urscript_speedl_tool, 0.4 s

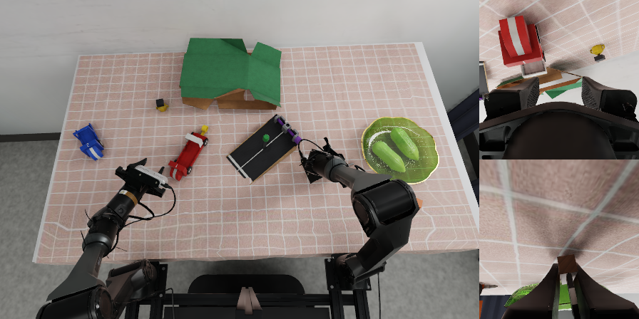R 326 896 329, 60 77 22, -34 -1 94, 11. L -275 798 298, 25 51 82, -88 -22 41, 49. Camera 915, -2 93 37, 100 2 0

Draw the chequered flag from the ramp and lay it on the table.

speedl(in_tool([0.000, 0.000, 0.000, 0.00, 0.00, 0.00]), a=5) # right
rq_move(255) # right
speedl(in_tool([0.090, -0.064, -0.009, 0.17, 0.11, -0.27]), a=5) # left
rq_move(127) # left
